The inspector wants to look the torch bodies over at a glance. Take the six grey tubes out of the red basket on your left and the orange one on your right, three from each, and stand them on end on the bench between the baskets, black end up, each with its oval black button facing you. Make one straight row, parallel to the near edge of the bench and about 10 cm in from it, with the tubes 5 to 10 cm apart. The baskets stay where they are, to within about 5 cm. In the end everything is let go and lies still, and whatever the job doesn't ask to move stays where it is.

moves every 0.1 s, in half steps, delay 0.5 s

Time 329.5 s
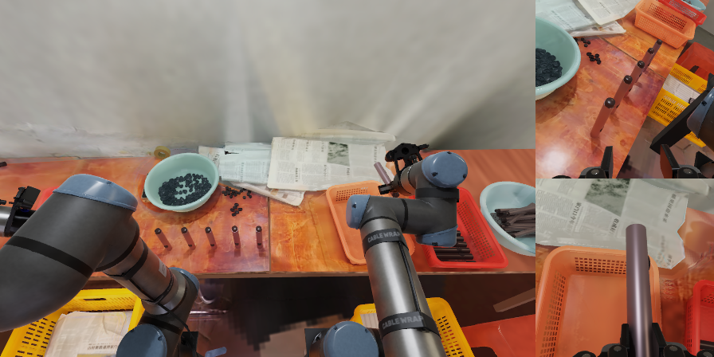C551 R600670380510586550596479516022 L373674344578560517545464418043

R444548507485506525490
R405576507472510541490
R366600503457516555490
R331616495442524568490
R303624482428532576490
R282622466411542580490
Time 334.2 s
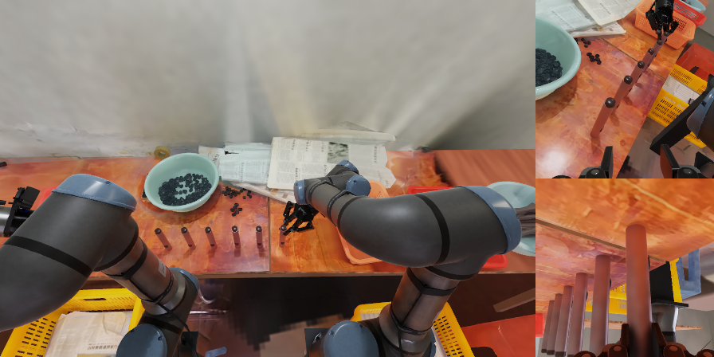C551 R514713363430551451557500418022 L373675344579559517545464419043

R500490500500500500520
R500480500
R498468501
R500458503
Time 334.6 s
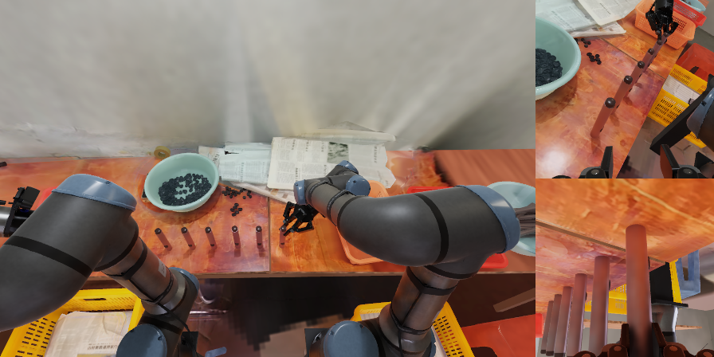C551 R514714363430551451557500418022 L373675344579559517545464419043

R500452503
R500450503
R500448503
R498448501
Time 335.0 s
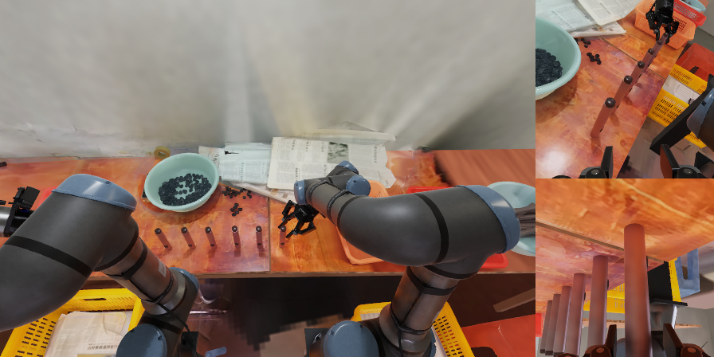C551 R514713363430551450557499418043 L373675344579559517545464419043

R498460501
R498472501
R498482501
R498490501
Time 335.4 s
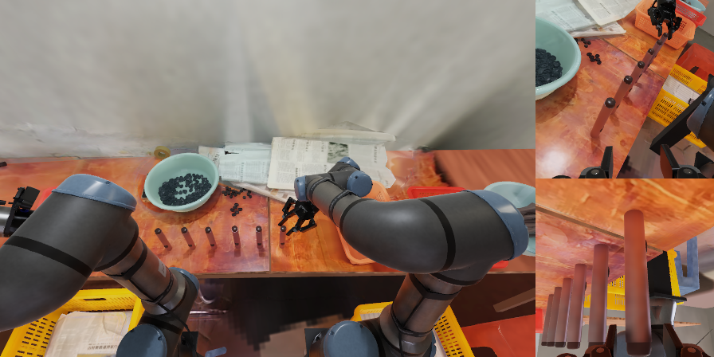C551 R514708363430551450557499418043 L373675344579559517545464419043

R498494501
hold
hold
hold
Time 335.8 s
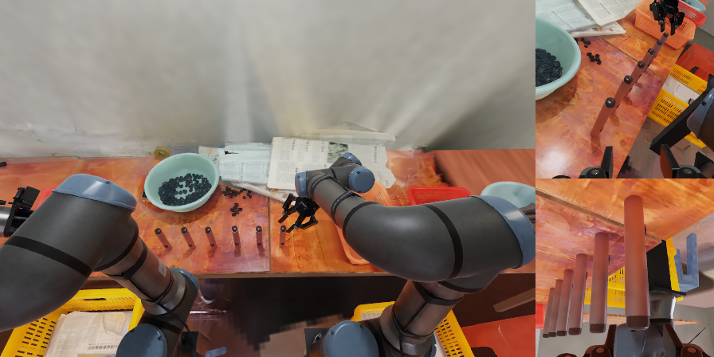C551 R514703363430551450557499418043 L373675344579559517545464419043

hold
R506496501502504499500
R519480498502512496500
R538456493504524492500
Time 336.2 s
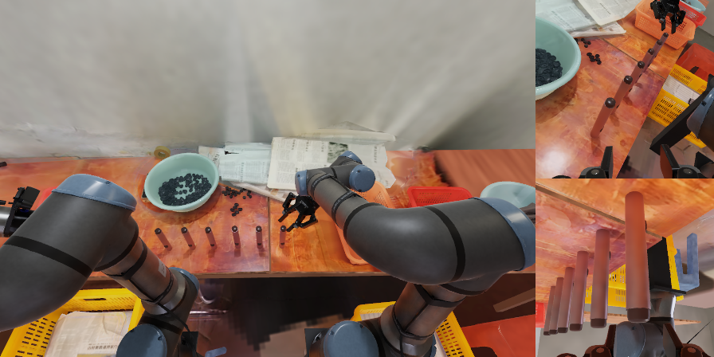C551 R514702363430551450557499418043 L373675344579559517545464419043

R560428485504540486500
R579406477505554483500
R595388464505566481500
R603380453505576481500
R607380442503584482500
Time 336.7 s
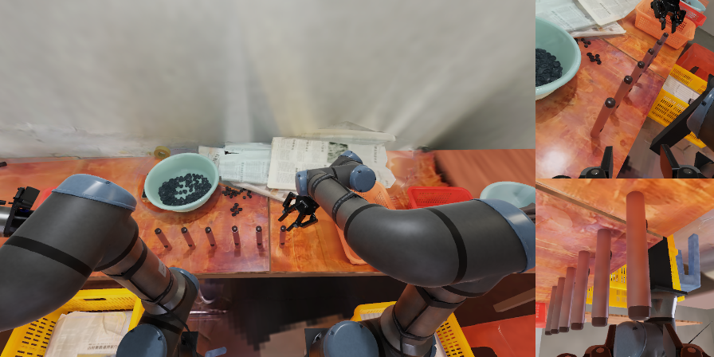C551 R514701363429552452556500417043 L373675344579559517545464419043

R604388431503586485500
R596400428503584487500
R581416429502578493500
R568436437502566496500
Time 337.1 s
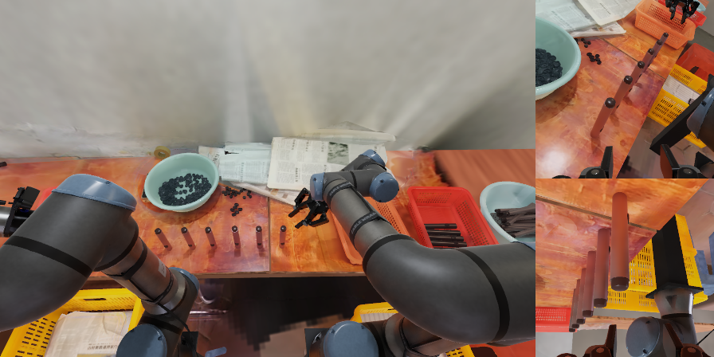C551 R523691361424557468538499407043 L373675344579559517545464419043

R548456451500550497500
R532474466502532499500
R519488479502520499500
R511496488500510500500
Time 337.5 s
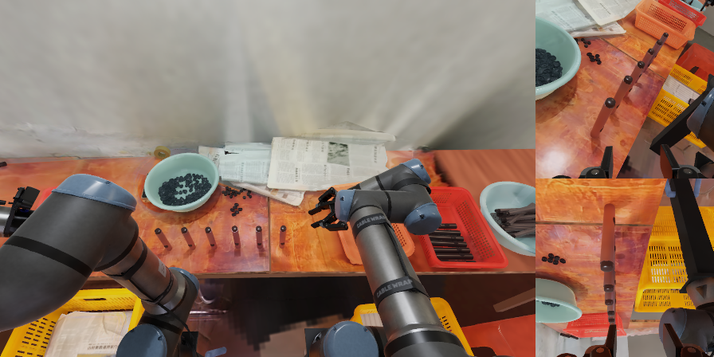C551 R536675353422563500500499400043 L373675344579559517545464419043

R506500495
R503502497
R503504497
R502504499
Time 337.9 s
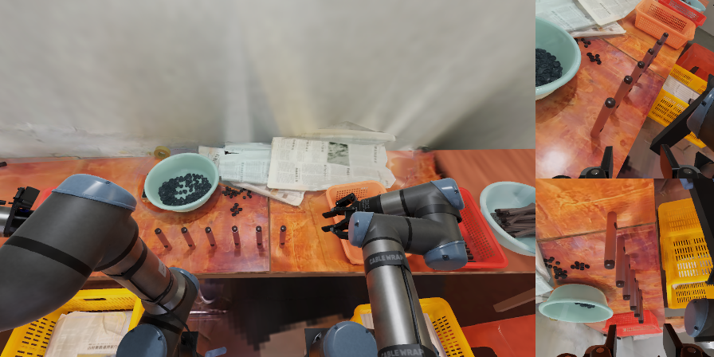C551 R541669347424563515480500402043 L373675344579559517545464419043

hold
hold
hold
hold
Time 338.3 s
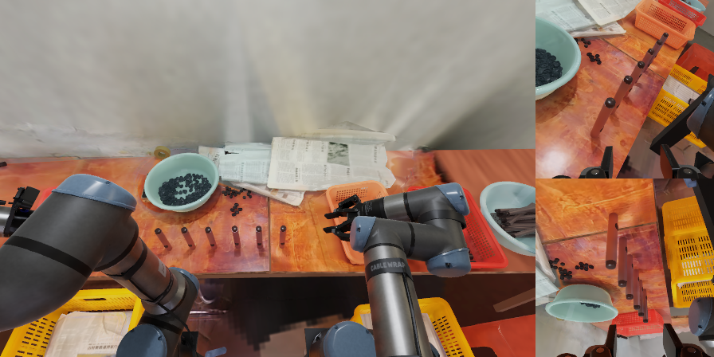C551 R542669347425563517478500402043 L373675344579559517545464419043

hold
hold
hold
hold
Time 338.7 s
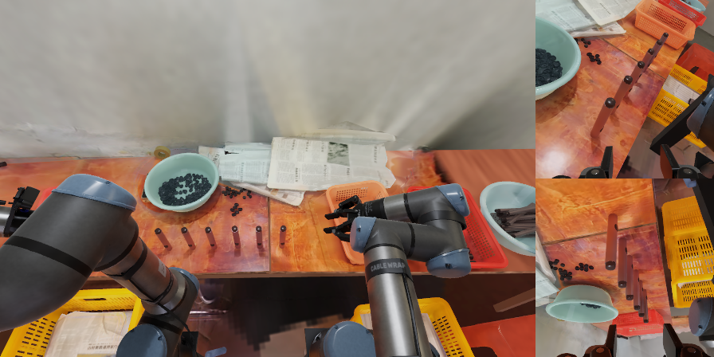C551 R542669346425563517478500403043 L373675344579559517545464419043

hold
hold
hold
hold
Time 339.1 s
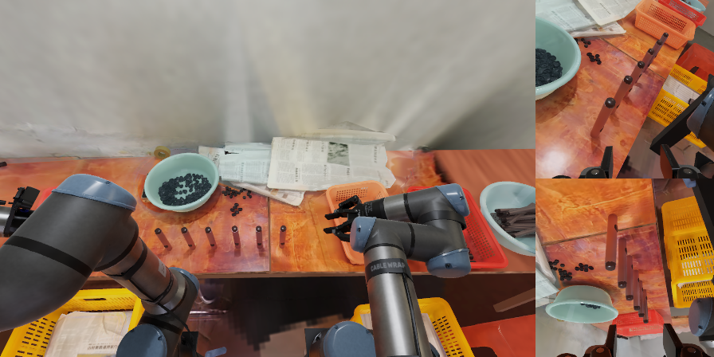C551 R542669346425563517478500402043 L373675344579559517545464419043

hold
hold
hold
hold
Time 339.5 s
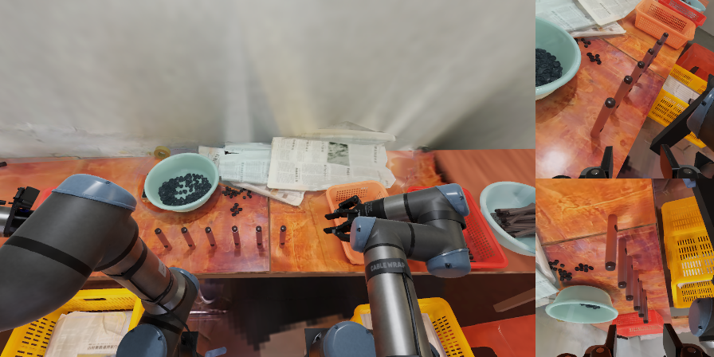C551 R542669346425563517478500402043 L373675344579559517545464419043

done
